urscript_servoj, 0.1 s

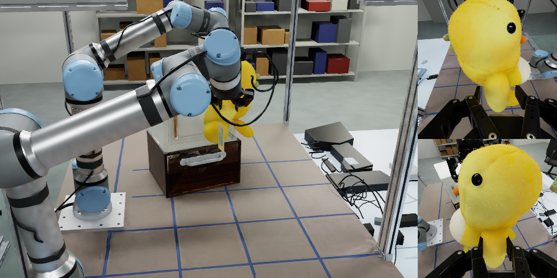R joints 93 -97 76 -87 -47 -63, 463 -32 577, 19 69 -70, 96 -28 -2, 40. L joints -79 -91 -64 -133 38 -246, 474 109 577, -6 -82 -57, -100 8 -1, 66. Camera 256 -1149 988, 12 90 -41, 99 -13 0
servoj([1.6316, -1.6943, 1.3246, -1.5257, -0.8224, -1.1064]) # right
rq_move(138) # right
servoj([-1.3769, -1.5868, -1.1133, -2.3141, 0.6585, -4.2988]) # left
rq_move(64) # left

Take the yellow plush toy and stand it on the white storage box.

rq_move(246) # right
servoj([-1.3834, -1.5814, -1.1275, -2.2960, 0.6550, -4.3084]) # left
rq_move(75) # left
